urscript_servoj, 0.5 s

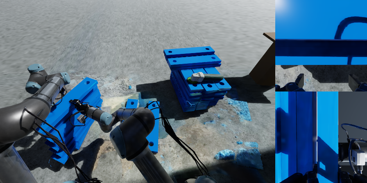R joints 131 -31 77 -224 -70 90, 524 452 398, 49 87 -2, 2 1 100, 35. L joints 105 -65 85 -110 -90 -47, 598 596 347, 0 0 -100, -88 48 0, 87. Camera -62 -12 1117, 68 0 -73, -3 -100 -2
servoj([2.2944, -0.5450, 1.3358, -3.9112, -1.2295, 1.5741]) # right
rq_move(153) # right
servoj([1.8272, -1.1289, 1.4762, -1.9210, -1.5736, -0.8163]) # left
rq_move(1) # left

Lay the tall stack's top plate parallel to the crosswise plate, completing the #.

servoj([2.2942, -0.5551, 1.3319, -3.9133, -1.2289, 1.5741]) # right
rq_move(255) # right
servoj([1.8280, -1.1248, 1.4803, -1.9249, -1.5753, -0.8154]) # left
rq_move(0) # left
